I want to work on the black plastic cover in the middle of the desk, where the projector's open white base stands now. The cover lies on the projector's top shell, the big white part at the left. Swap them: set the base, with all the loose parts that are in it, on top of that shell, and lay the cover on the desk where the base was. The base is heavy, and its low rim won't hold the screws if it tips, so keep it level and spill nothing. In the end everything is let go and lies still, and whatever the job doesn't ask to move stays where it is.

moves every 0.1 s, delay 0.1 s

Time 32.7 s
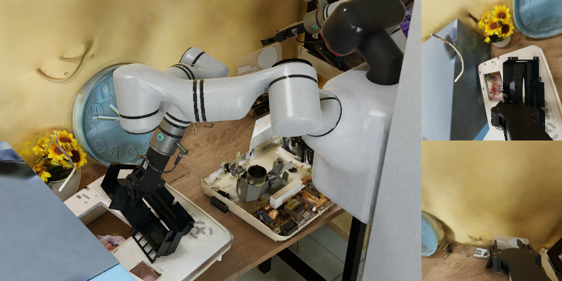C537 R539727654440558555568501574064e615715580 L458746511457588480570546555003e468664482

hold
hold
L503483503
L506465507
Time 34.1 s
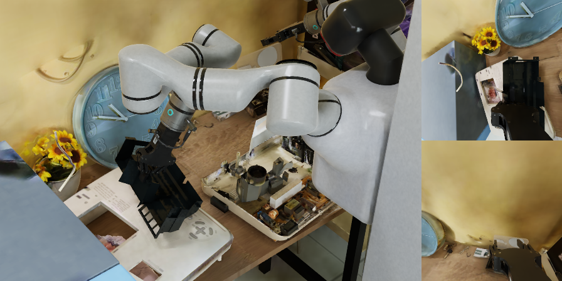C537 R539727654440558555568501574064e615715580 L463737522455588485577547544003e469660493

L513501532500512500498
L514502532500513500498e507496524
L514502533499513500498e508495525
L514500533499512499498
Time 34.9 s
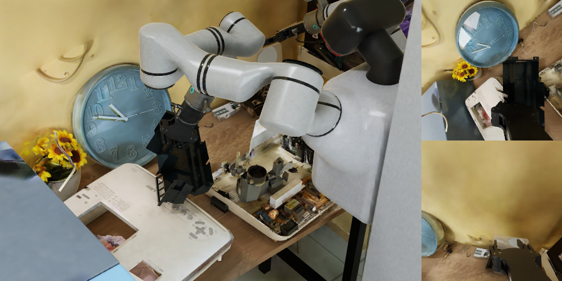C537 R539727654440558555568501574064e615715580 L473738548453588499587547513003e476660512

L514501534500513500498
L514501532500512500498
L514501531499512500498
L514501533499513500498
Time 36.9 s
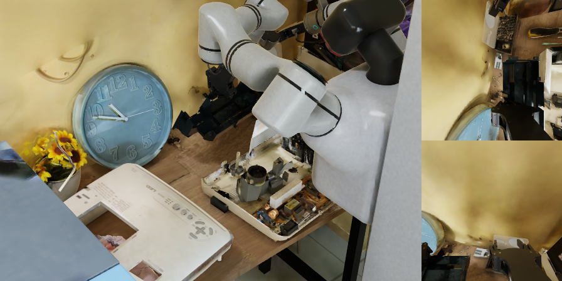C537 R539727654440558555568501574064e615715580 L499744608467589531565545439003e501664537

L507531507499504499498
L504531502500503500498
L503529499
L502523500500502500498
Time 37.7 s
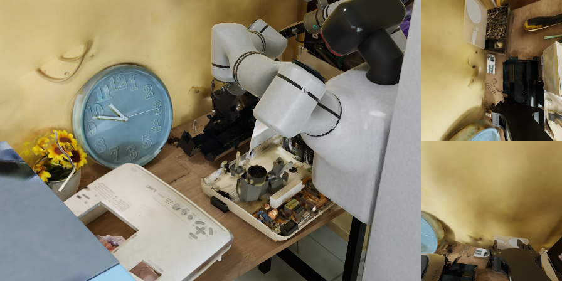C537 R539727654440558555568501574064e615715580 L501762611470589533560545434003e507674538

L501510500
L500509500
L501509499
L501509499499501500498
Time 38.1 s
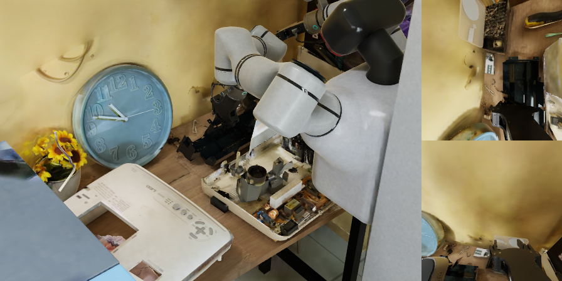C537 R539727654440558555568501574064e615715580 L501766612470589533560545434003e508676538

L501507499
L501504500
L502502500
hold
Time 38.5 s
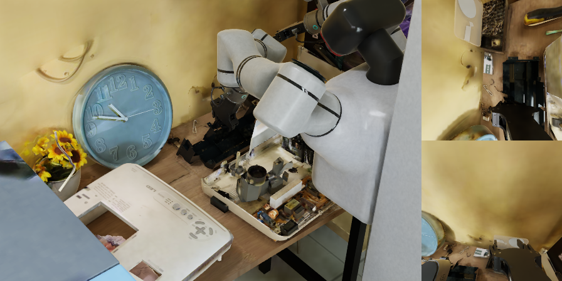C537 R539727654440558555568501574064e615715580 L501768611470589533560545433003e509677538

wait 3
R505503491498500498500 L501500500500500499521
R510506481495501496500 L501499499500500499521
R511508479494501495500 L505485495500500500516
R509507481495500496500e515496511 L508472490
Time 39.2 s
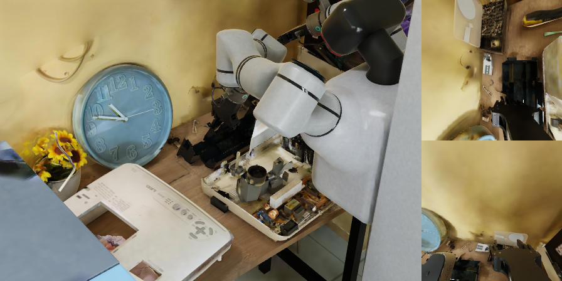C537 R542728650442562553568501573064e616714580 L503767611471590533560544433021e508677537

R506504485497500497500e519494514 L505470492
R513505487497500495500 L502473487501497499500
R514507482496501495500 L505476480501493496500
R512507478495500495500 L501484475501488494500
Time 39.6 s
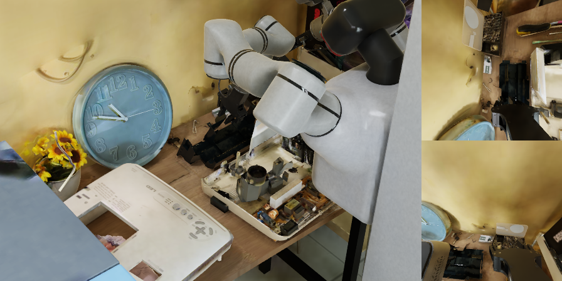C537 R546731641447569549569503572064e620713584 L507755604472590532564543436022e501671536

R511508477494500495500e509493512 L498492475500485492500
R511507477494500495500e510491515 L497497473500484491500
R514506480496500494500 L497498473501483491500
R513506479495501494500 L497499472500484491500
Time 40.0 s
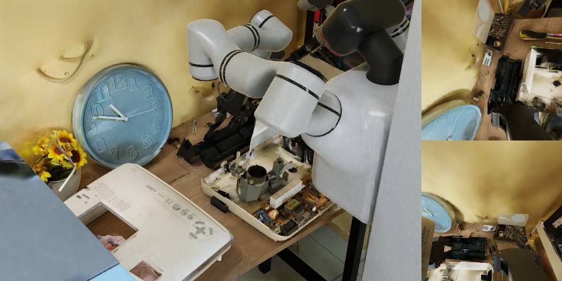C537 R551735632452577543570504571064e622711587 L507753593476593527582534454022e494670531

R511506477494500495500 L497498472500484491500
R510507476494500495500e501495507 L497498472500484491500
R511507476494500495500e503494509 L497499472500484491500
R512506479496499494500 L497499472500483491500
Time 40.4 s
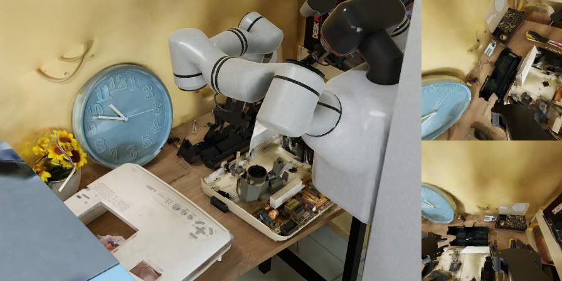C537 R555737623458583536571506570064e621710588 L507753583483596523593524471022e487671525

R512506479495500495500 L498499471500484491500e484512476
R511507477494500495500 L498499472501484491500e485513474
R511507476494500495500e502493509 L497500471500483491500
R510507475494500495500e504491511 L497499471500483491500
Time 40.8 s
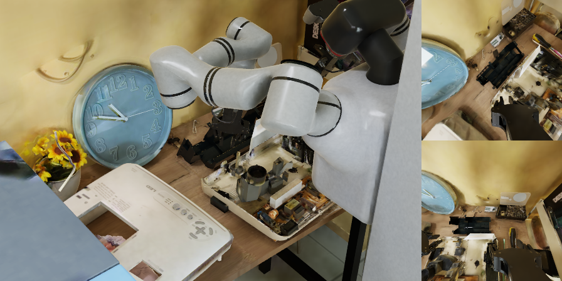C537 R559740614464589529572506569064e620709589 L507753572491598520599511495022e481675516

R513506480496499495500 L497499472500484491500
R512506479495500495500 L497499472500484491500
R511507477494501495500 L497499472500483491500
R510508476494500495500e502494508 L498500471500484491500
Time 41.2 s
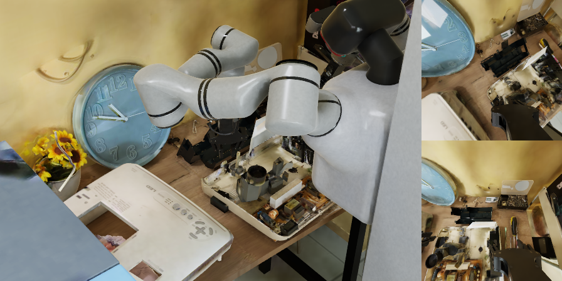C537 R564743605471593522573506568064e620708592 L507752560499598519598497518022e476678504

R511509477495499495500e505492510 L498500471501484491500
R510512482496499495500 L499501472501483491500
R509515482496499496500 L499502473500483491500
R508519483496501497500 L503509474500484491500
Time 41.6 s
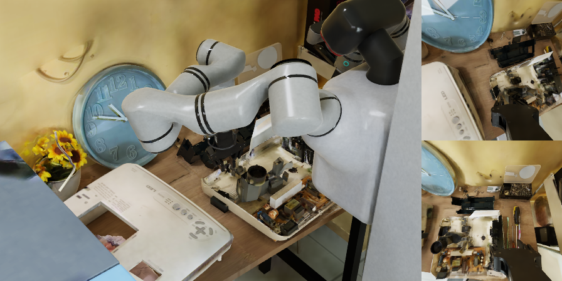C537 R568748596478596515573506568064e621706593 L507752549508598521590484541022e473681489

R505519485497501498500e515498502 L505515476500484492500e508519461
R502513491e513491510 L504512483500490494500e508516474
R504508498499500498500 L505512490500494496500
R504507498 L506513494501494497500
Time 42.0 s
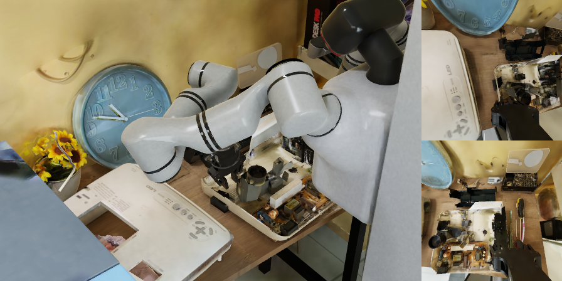C537 R570754591480597512574507567064e625706593 L509757541513596523579476556022e475686477

R503507496 L507513493500495497500
R502506497e508490510 L506511494500496497500
R500505497499500500500e507487514 L505509496500497498500
R501503501 L504507496500497498500
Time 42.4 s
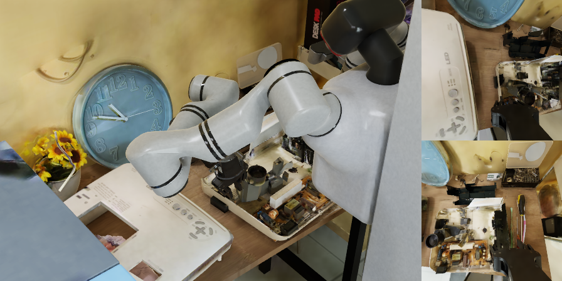C537 R571757589481598510574507566064e627705594 L511761539516596524575473561022e477690472

R501503500 L503506498500497499500
R501503499499500499500 L503506497500497499500
R501503498e502492508 L504506497
R501503498e502490509 L503506497500498498500
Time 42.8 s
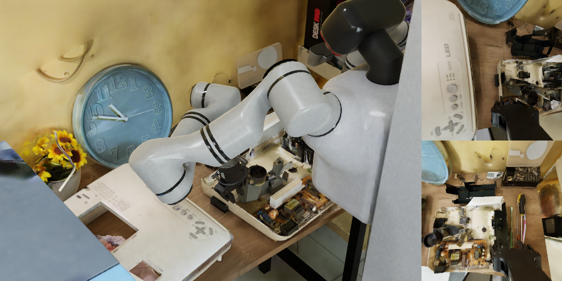C537 R571758588482598510574507567064e629703596 L512764538516596525572472564022e479692470

L502503499
hold
hold
hold
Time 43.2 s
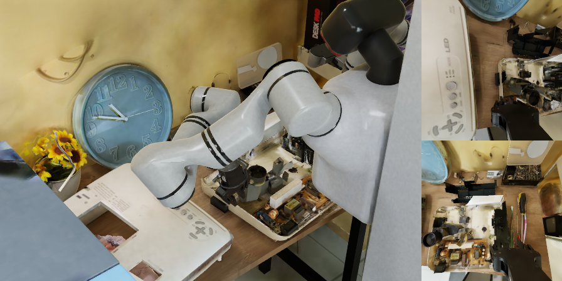C537 R571759588482598509574507567064e629701598 L513765537517595525570470565022e480693468

R493509502500498500500 L500511501
R487518503500497500500 L500521501500498501500
R491513502 L501516499
R496513500 L503513502
R497516501 L502515504
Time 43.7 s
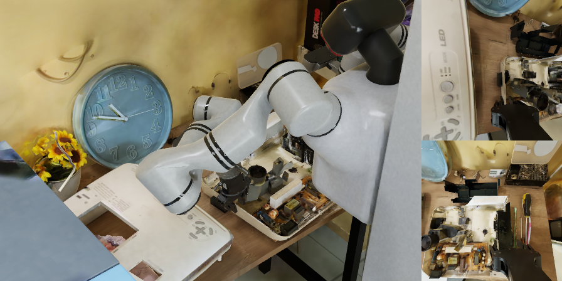C537 R568764589482598509572507569064e629702597 L513771538516595525570471566022e482696468

R498514500 L503513503
R497512500 L502510503
R498511500 L502510503
R498509500 L502509502
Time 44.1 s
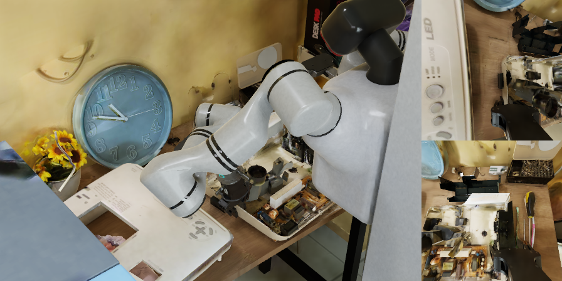C537 R567769590482598509572507569064e630703596 L514776539516595525569471566022e484698469

R499506499 L501505501
R500503499500500500460 L500502500500500500477
R500501499500500500460 L500501500500500500477
R500501499500500500460 L500500499500500500488
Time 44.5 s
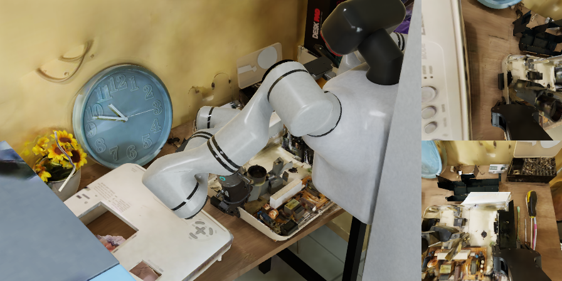C537 R567771590482598509572507569052e631704595 L514777540516595525569471566005e485699469

R500501499500500500460 L499500499500500500495
R500500499500500500460 L499501499500500500495
R500500499500500500460 L499501499500501500495
R500495498 L500495499
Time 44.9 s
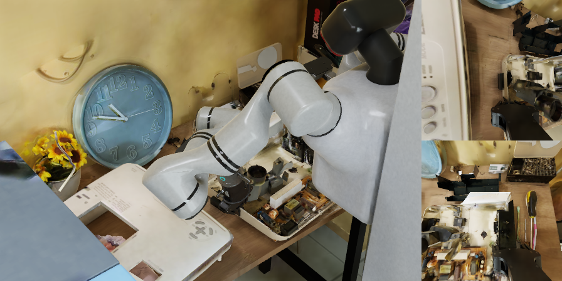C537 R567771590482598510572507569052e630704595 L514777540517595526569470566005e485699469

R500489498 L500488498
R498490500 L499490500
R497495503 L497495503
R498498502 L499498502
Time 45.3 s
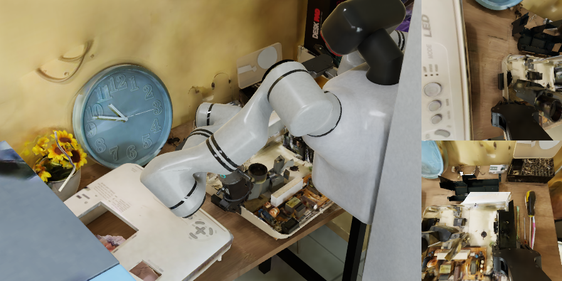C537 R567769589483598509573507568052e629703596 L515775539517595525569471566005e484698469

R498498502 L499498502
R498498502 L499498502
R498498502 L499498502
R498498502 L499499502
R498498502 L499499501
R499499501
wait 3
R499479500 L499479500
R500459500 L500459500
R496450500 L496451499
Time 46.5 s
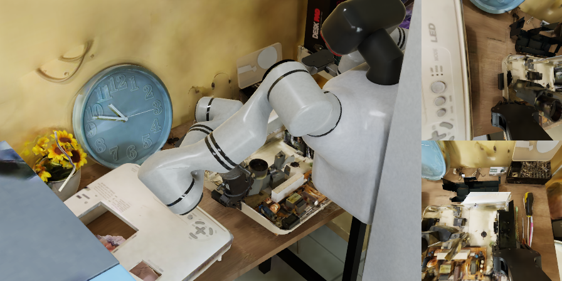C537 R567760589482598509573507568052e625701598 L514766539517595525569470566005e481695470

R494451497 L495452496
R483464493500497500490 L488465488499498501495
R473477490500495500490e464471515 L482478480500496501495e497485478
R471484486500495500490e468469513 L481485476499495500495e502488469
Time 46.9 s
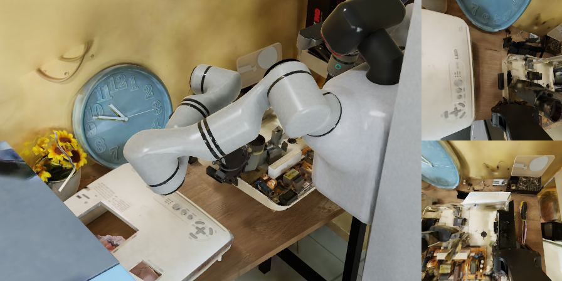C537 R563746587482598509571507570052e614695603 L511752536516595526569470567005e476687469

R469489488500494501490 L481492476499494499495
R466495487500494501490 L478497475499494499495
R465498483500495500490 L477500472499494500495
R477498489500497500490e479485499 L485501481499495500495
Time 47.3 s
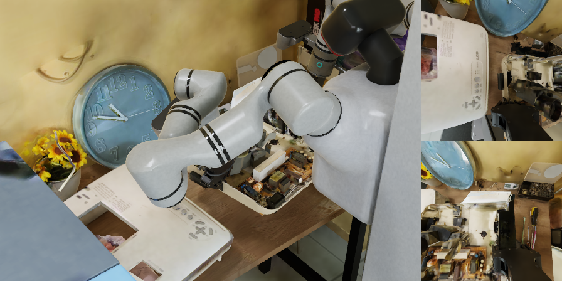C537 R551743582481598507566507575052e602687605 L502748527514595527564470571005e478682456

R477499489500497500490e482484499 L486501482499495499495
R471498488500496500490 L481500479499495499495
R464497485500495501490 L477500475499493500495
R478498489500497501490 L486501482499495500495
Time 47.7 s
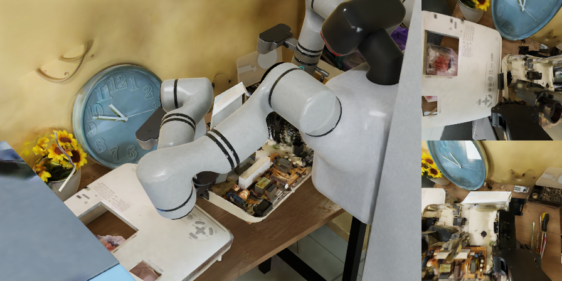C537 R540742578481598506561506579052e593682603 L495748520512595528560470575005e483678446

R477499488500497501490 L486501482499495499495
R470499486500496500490 L481500478499495499495
R464498483500495500490 L477500474499494500495
R477498488500497500490 L486501482499495499495
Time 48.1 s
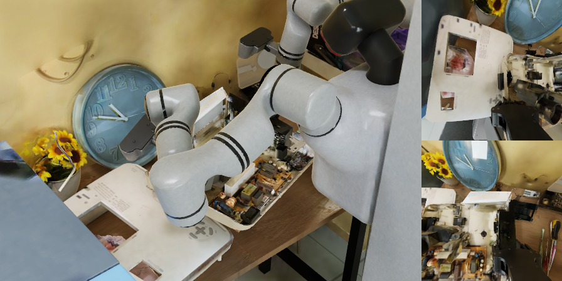C537 R529742573481598505556507582052e584679598 L488748513511595529555470578005e488675438

R478498488500497501490 L487501482499495499495
R471498486500496501490 L482500479500495500495
R465498483500495501490 L478499475499494500495e515498488
R476498488 L486500482499495499495e509501493
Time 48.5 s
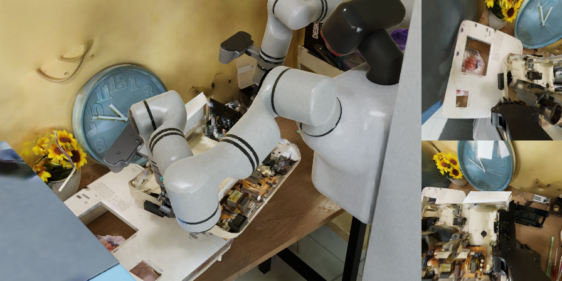C537 R519742568480598504551507586052e576676592 L481747505509595529551470581005e492673433

R477499488500497500490 L487501482499495499495
R471499486499496500490 L483502479500495499495
R466499483499496500490 L479501476500494500495
R477499487 L486501482499495499495
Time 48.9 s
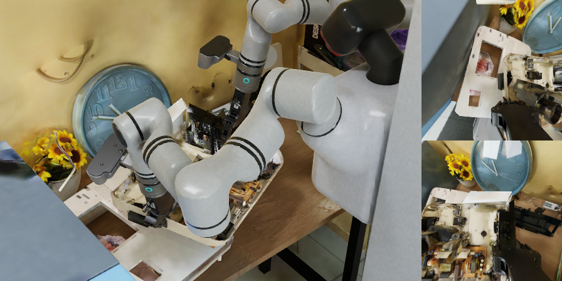C537 R508741563480598503546507589052e569672585 L474747498507595530546470584005e496672430

R478501485500499502490 L484502482499496501495
R472503482501498504490 L479504478500497503495
R473503484501498505490e490490480 L480504480500497503495
R477504485501499504490e492491482 L483505482500497503495
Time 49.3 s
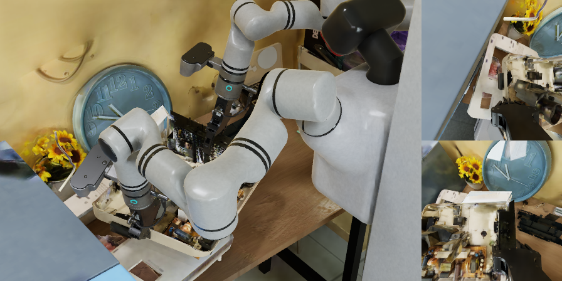C537 R498743557478597503543507590052e564669575 L466748491503595531543471585005e499672428

R478503487501499504490 L483505484501498503495
R479503487501500504490 L483505484501498503495
R484503489500500503490 L488504487
R487504492500500503490 L491505490500498501495
